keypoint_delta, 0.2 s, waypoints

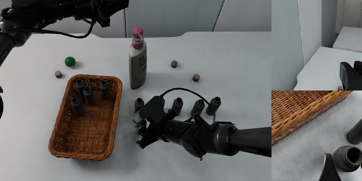R 19 619 282, -51 71 49, 70 1 71, 41. L -35 333 484, 90 16 40, 41 0 -91, 9. Camera 696, -1 84 55, 100 1 0

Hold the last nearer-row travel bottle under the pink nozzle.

R494516505502499503502499502 L500500500498500504502500496
